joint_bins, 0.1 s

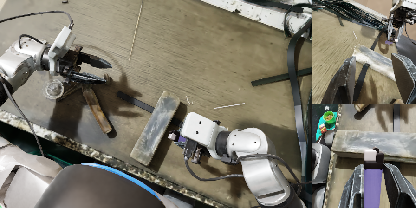R joints -31 -52 22 -42 31 59 62, 174 -42 91, -13 71 -69, 99 5 -13, 21. L joints -18 79 -32 12 -80 -4 -80, 238 165 123, 17 -98 -7, -91 -18 37, 39. Camera 111 -12 675, 19 8 -98, 39 -92 0

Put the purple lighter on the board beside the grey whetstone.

124 126 133 122 126 135 126 0 128 130 129 132 127 128 125 124
